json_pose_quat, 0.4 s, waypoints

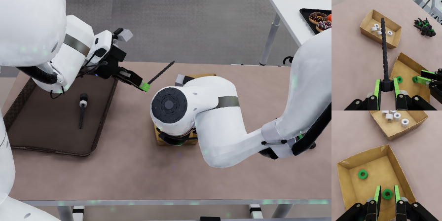R 392 52 44, 58 -22 -79, -34 -94 1, 28. L 515 169 97, 7 -79 -61, -78 -42 47, 25. Camera -256 197 709, 73 -10 -67, -7 -99 8
{"right": {"position": [0.392, 0.052, 0.044], "rotation": [0.062, 0.932, -0.160, 0.320], "gripper": 0.028}, "left": {"position": [0.515, 0.169, 0.097], "rotation": [0.386, 0.815, -0.372, 0.219], "gripper": 0.025}}

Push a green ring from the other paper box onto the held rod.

{"right": {"position": [0.393, 0.053, 0.020], "rotation": [0.058, 0.931, -0.160, 0.322], "gripper": 0.025}, "left": {"gripper": 0.000}}
